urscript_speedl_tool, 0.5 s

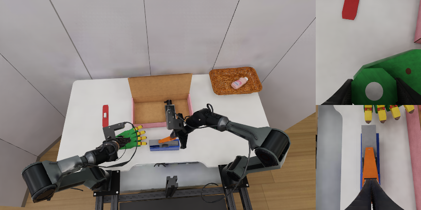R 51 875 316, -49 87 -3, -5 0 100, 0. L -239 935 309, -15 87 48, 95 -1 31, 46. Camera 1051, -2 88 48, 100 2 0

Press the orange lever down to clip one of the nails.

speedl(in_tool([-0.001, -0.001, 0.003, 0.00, 0.00, 0.00]), a=5) # right
rq_move(255) # right
speedl(in_tool([0.000, 0.000, 0.000, 0.00, 0.00, 0.00]), a=5) # left
rq_move(253) # left
